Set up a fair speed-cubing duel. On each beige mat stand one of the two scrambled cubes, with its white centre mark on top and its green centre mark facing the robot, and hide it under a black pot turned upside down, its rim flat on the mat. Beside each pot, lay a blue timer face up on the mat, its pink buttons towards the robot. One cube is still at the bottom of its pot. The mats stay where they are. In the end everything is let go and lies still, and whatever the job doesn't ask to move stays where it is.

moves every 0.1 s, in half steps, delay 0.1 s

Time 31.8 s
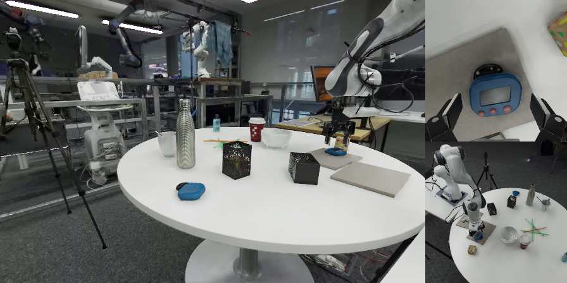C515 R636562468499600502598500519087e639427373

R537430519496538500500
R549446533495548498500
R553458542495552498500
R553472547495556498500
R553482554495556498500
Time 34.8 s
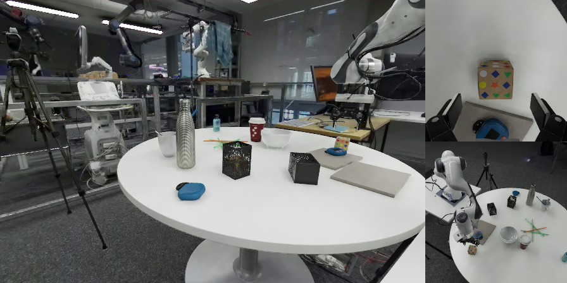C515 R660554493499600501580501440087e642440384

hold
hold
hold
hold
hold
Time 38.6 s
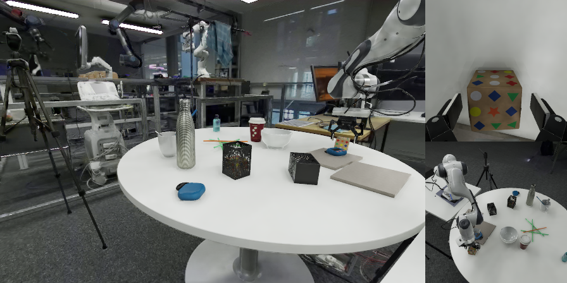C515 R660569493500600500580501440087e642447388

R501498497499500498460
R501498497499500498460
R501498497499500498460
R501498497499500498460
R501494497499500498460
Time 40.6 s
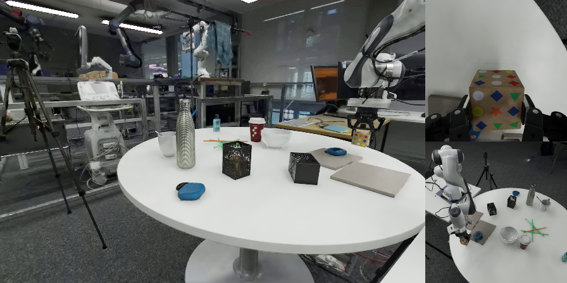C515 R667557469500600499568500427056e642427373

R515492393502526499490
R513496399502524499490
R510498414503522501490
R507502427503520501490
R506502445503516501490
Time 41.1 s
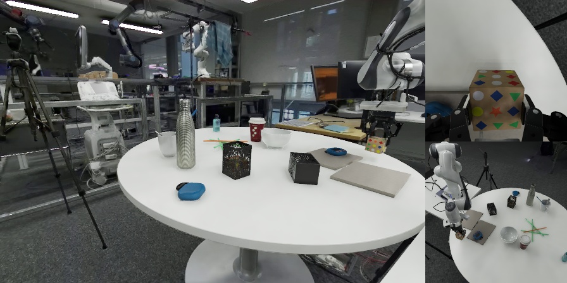C515 R670560452500600499559499419056e643421366

R504504460502514499490
R503508471502510499490
R502510479504510498490
R502514486504508498490
R502516490504508498490
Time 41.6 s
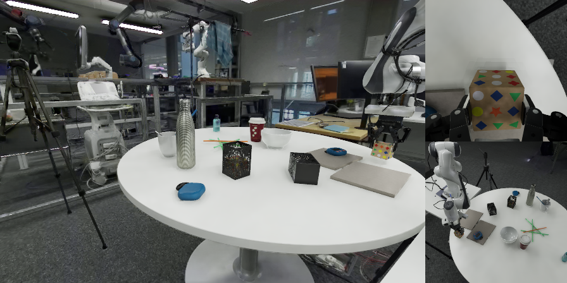C515 R671563446500600499555499417056e643419365

R501512497502506499490
R499512503
R501514506
R499518507
R499518507
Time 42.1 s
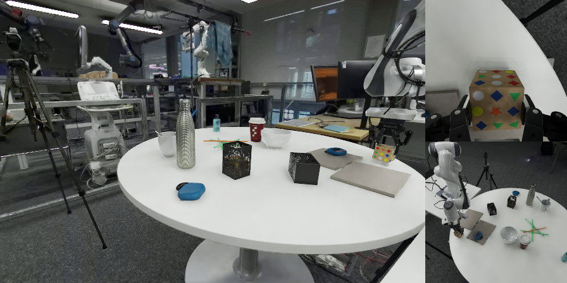C515 R671565444500600499554499416056e643420365

R500518509
R500518509
R500512509
R501508511
R501504511
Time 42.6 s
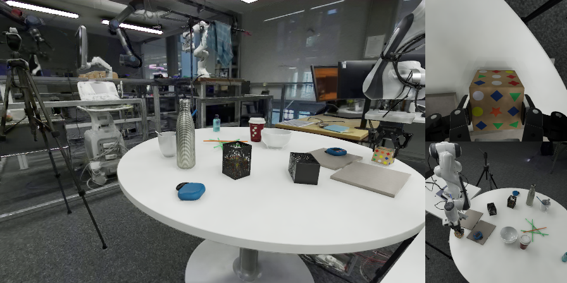C515 R671567444500600499554499416056e643421367

R501502511
R501502511
R501502511
R501502511
R502502508
R501502506
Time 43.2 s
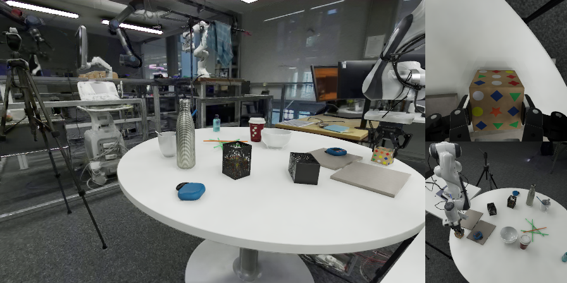C515 R671568444500600500553500415056e643421367

R503502505
R503500505
hold
hold
hold
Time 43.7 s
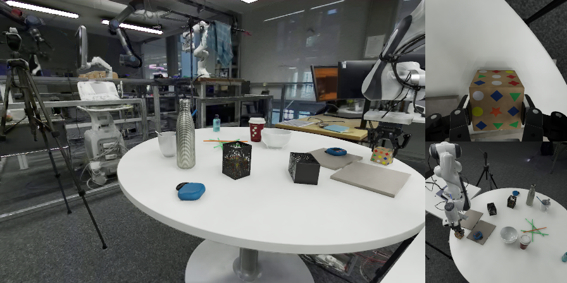C515 R671568445500600500553500415056e643421367

hold
hold
hold
R499500498500500500531
R499500498500500500531
R499494498500500500531
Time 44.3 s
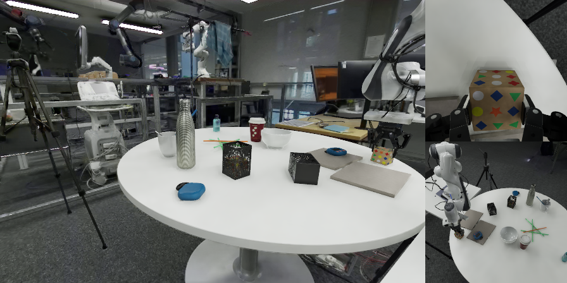C515 R671568446500600500553500415063e643421367

R499490498500500500524
R499476498500500500515
R498462496500500500506
R499438494
R499418489
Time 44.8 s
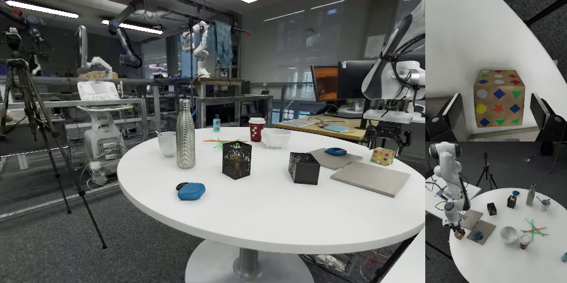C515 R671566447500600501553501415087e643420366

R501410488494500505500
R502410486490500512500
R504428487482500523500
R511446490476498533500
R515466494472498542500
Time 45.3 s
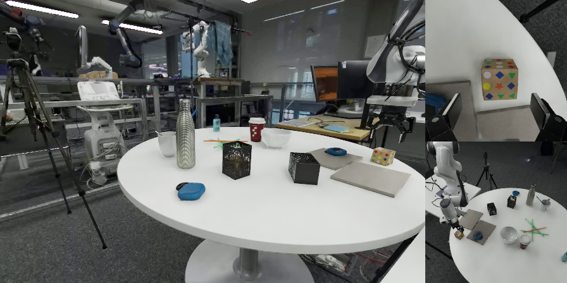C515 R671552446490599495551500414087e646417362

R515482503470498547500
R515498512471496549500
R514510518471496549500
R513518520469496550500
R513520520468496548500
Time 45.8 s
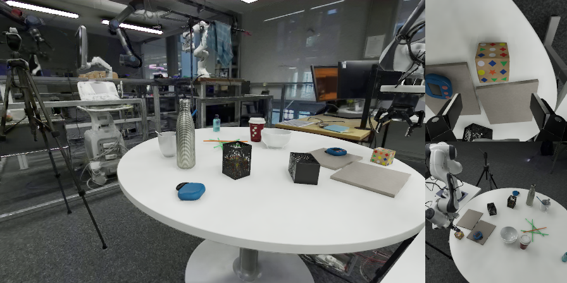C515 R673548445464591480551501414087e653423367

R514520522469496550500
R514522522469496550500
R515524521470496547500
R515528521473496543500
R514526518480496531500
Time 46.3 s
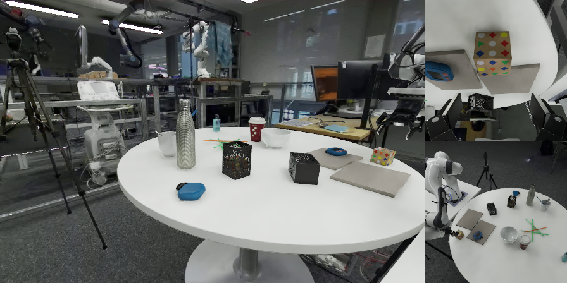C515 R675549446438570464550500414087e665441380

R511528517485496523500
R505524513489496517500
R502520512488496515500
R502514508489498510500
R502514508490498507500
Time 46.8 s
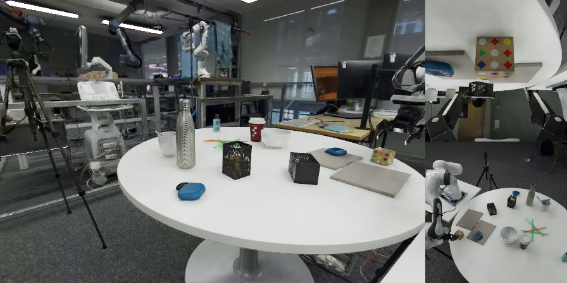C515 R676554448428556458552502414087e674458386

R503514505489500506500
R500510504490500503500
R499508503491500500500
R498506501493500499500
R498502501495500498500
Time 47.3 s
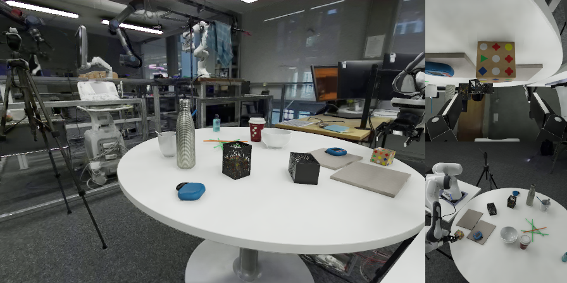C515 R677555448427553457552503415087e676464387

R497500499495502498500
R499500498495502498500
R498502496495502498500
hold
hold
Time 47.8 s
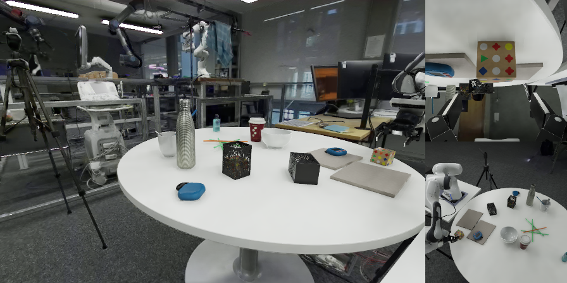C515 R676555448427553457552501414087e676465387

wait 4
R499504498
R496508497
R493518495499498498500
R486528491
R484534490
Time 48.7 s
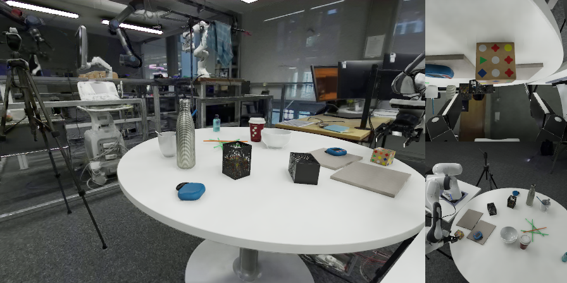C515 R676556448427552456552500414087e676466387

R483538489499498498500
R485540488
R486538487500498496500
R486538487
R486534487
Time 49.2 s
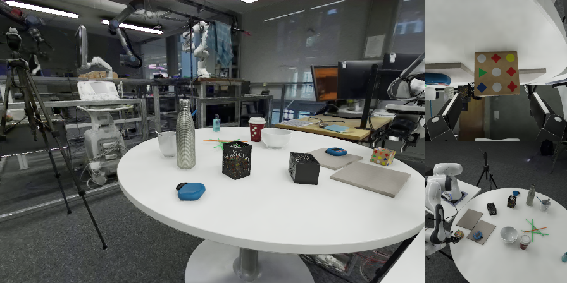C515 R673562447427551454552498415087e675468388

R492528488
R494524488
R494524488501498497500
R494526488
R494524489
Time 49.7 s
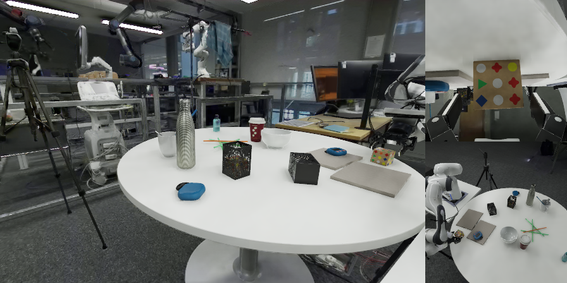C515 R671565446427551454552497415087e674468389

R494524489
R495522491
R497518490
R498514492
R499512494
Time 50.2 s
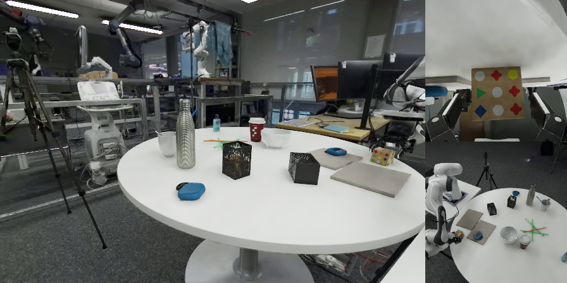C515 R670567445427550453552496415087e674469389

R499510494
R499510494
R499510494
R498508492
R501502493
R501496493
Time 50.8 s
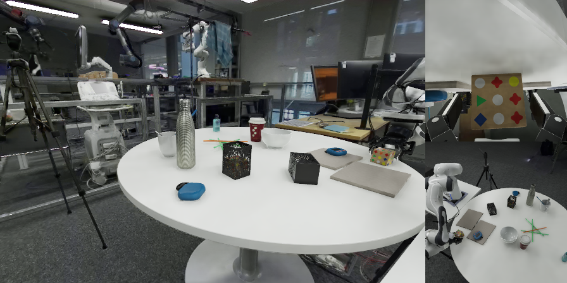C515 R670569445428551454553497415087e674469389

R503490496
R503490496
R502492499
R501498497
hold
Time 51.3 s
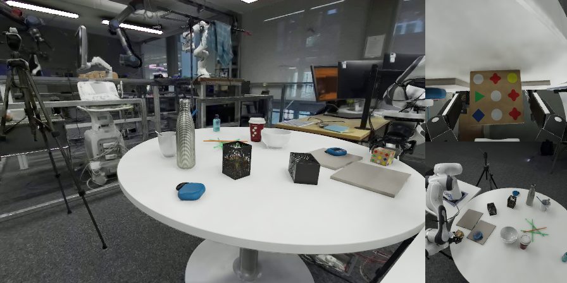C515 R670568445428552454553498415087e673467389

R501506497
R502506499
hold
hold
hold
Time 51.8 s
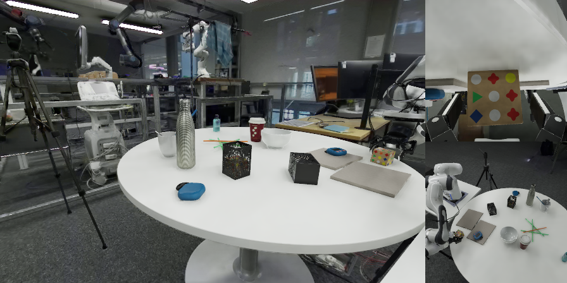C515 R670568444428552453553497415087e673467389

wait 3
R501502502500500500460
R501502502500500500460
R501502502500500500460
R499502503500500500460
R499496503500500500460
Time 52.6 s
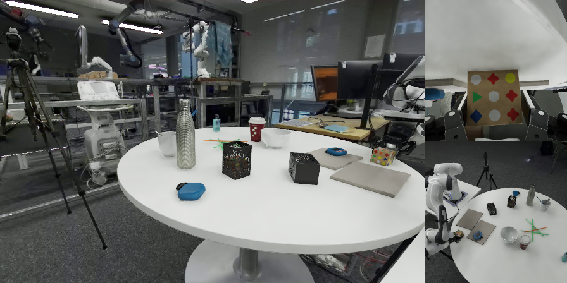C515 R670568444428552453553497415057e673467389

R499492503500500500460
R499478503500500500460
R499464503500500500460
R499442503502500499490
R496422500501500497490
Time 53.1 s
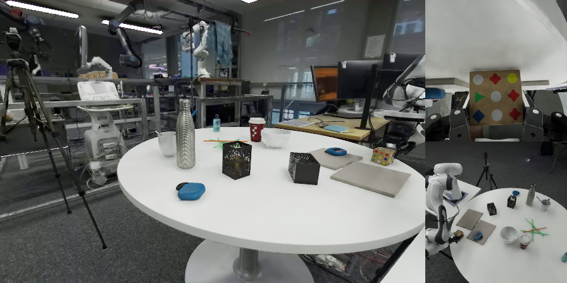C515 R671567445429553454553498415057e672465388

R486404498505500488490
R473392491509502482490
R458396488514504470490
R446406483518506461490
R435420475522506455490
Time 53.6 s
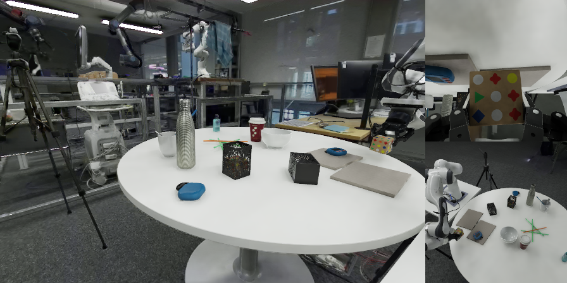C515 R669555449435563458554499416057e668453385

R430430469524508454490
R426442462525508453490
R427450459525510453490
R424456458525510453490
R423462459525512453490
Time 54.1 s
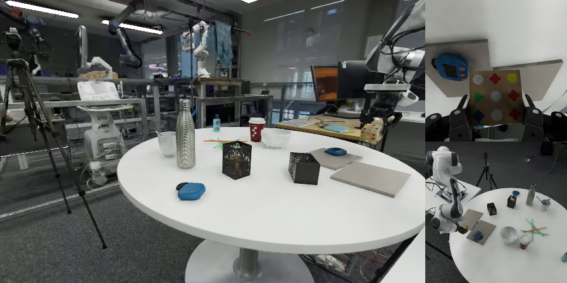C515 R657546452460587473552498415057e650427372

R417466462526512455490
R414470464526514455490
R412478464524514456490
R411482467525514458490
R411492472525514458490
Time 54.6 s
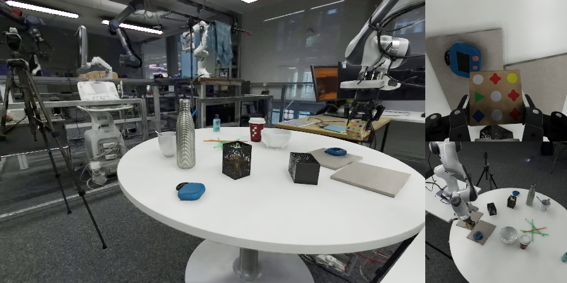C515 R641543451488599490549497413057e638415358

R413498475525514458490
R417506478525514458490
R421512482525514458490
R429520485525514458490
R438526489524514456490
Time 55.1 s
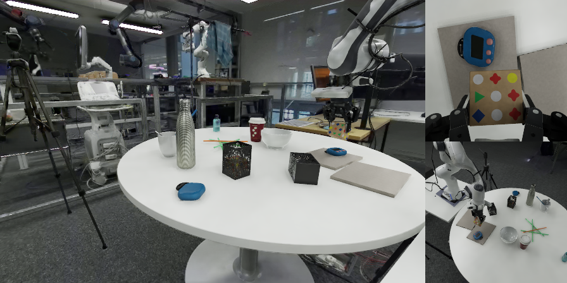C515 R623545450518598506545497411057e629413352

R450538494523514457490
R455550501524512459490
R471556504517512464490
R482554509516512469490
R497544513510512477490
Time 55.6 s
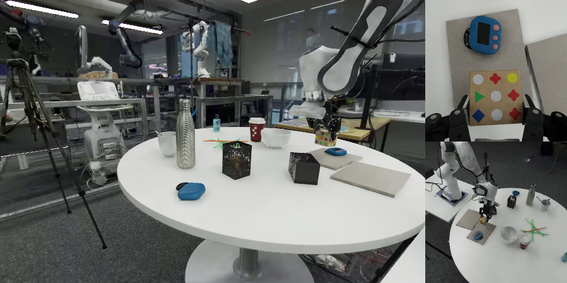C515 R611553448541590518543499410057e619416354

R507534514509510482490
R512526514506508486490
R515522512503508489490
R514522509503508492490
R514522509503508494490
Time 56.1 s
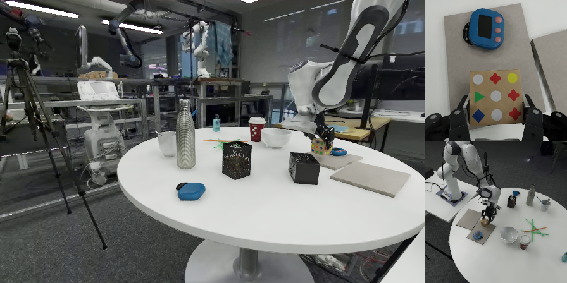C515 R610560448546586520541498409057e613421358

R513516507503508494490
R511516508504506495490
R508514507503506496490
R508516507504506498490
R508512507504506498490
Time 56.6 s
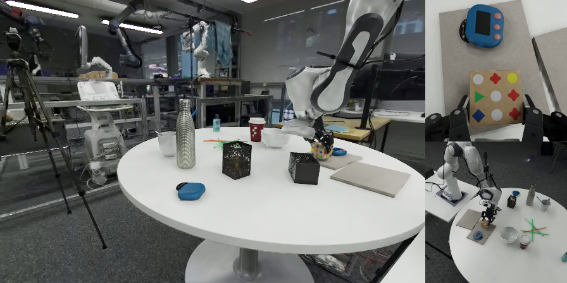C515 R611564448549585519541497409057e611424361

R508512507504506498490
R508512507504504498490
R508508507504504500490
R509504509504504500490
R508500507504506500490
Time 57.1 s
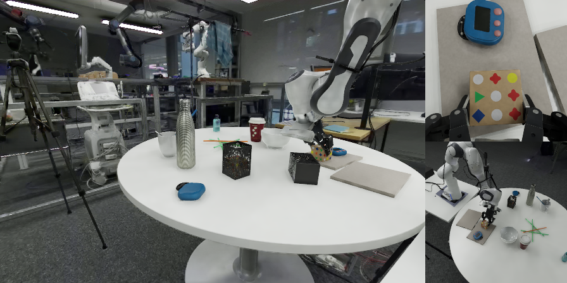C515 R611566449549585519541497409057e610425362

R508498507504506498490
R508498507504506498490
R508498507502506499490
R509498504
R505498502
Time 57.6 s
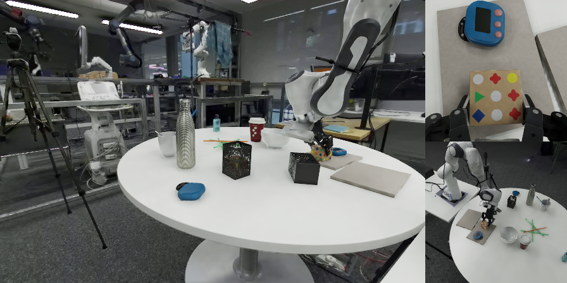C515 R611566450549585520539499408057e610425362

hold
hold
hold
hold
hold
hold
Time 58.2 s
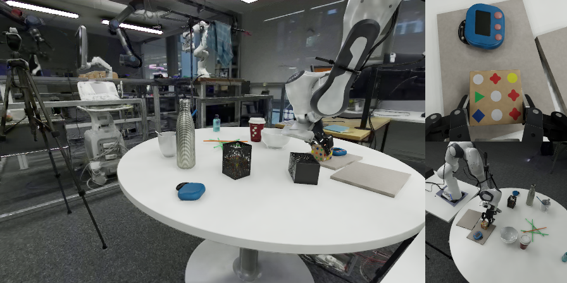C515 R612566450550585520539499408057e609425362

hold
hold
hold
hold
hold
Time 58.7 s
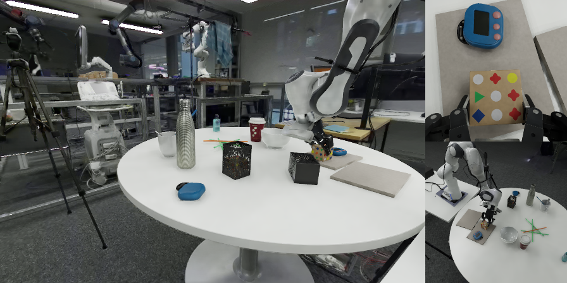C515 R612566449550585519538499407057e609425362

R500500500500498500531
R500500500500498500531
R500496500500498500531
R499492498500498500524
R496478497500498500515
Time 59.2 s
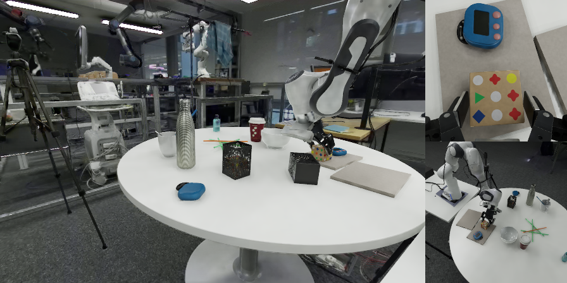C515 R612566449550585519538499407081e609425362

R493466495500498500506
R489446492
R485430488
R478420480499496503500
R475414473499494503500
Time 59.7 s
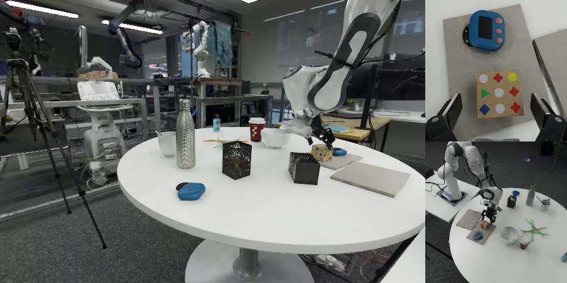C515 R609559450550584520538499408087e611422358

R469426453499484503500
R466440434497476504500
R461458416497466504500
R462468409498460501500
R460476406499456503500
